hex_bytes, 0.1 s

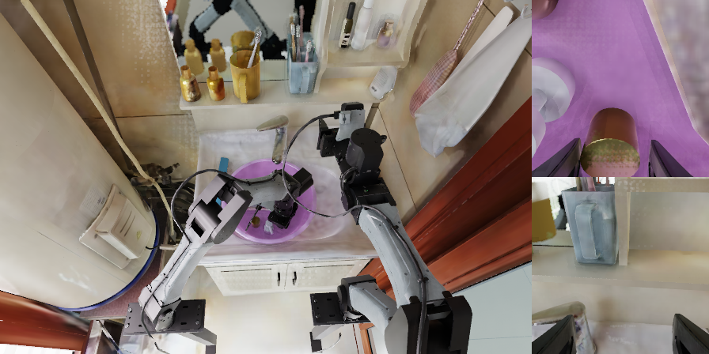R 158 536 520, -14 10 99, 99 0 14, 61. L 41 927 431, 0 100 1, 47 -1 88, 42. Camera 870, -2 83 55, 100 2 0

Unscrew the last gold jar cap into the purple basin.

80080080080080080060A7FF7FE7F780080080091A
